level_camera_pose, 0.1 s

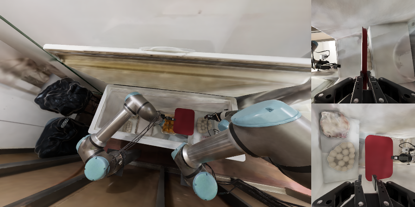R 407 919 214, -31 93 18, -94 -33 12, 31. L 128 1112 244, 97 1 -22, 1 99 12, 12. Camera 1448, -7 92 38, 100 8 0
R602730304469593518406467512031 L532778311597501478501599512012

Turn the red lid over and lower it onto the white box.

L526777312598501478504597523000
